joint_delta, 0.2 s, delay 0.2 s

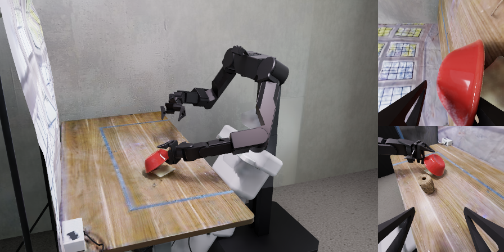R joints -17 33 19 -100 -47 32 49, 436 -140 174, 48 70 -53, 82 -57 0, 97. L joints 31 -28 -38 65 -52 -1 28, 583 159 113, 68 -70 -19, -17 10 -98, 57. Camera 996 1682 824, -33 -88 -34, -94 35 0

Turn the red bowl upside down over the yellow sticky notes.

R500500500500500500500501 L501494499511495504497501
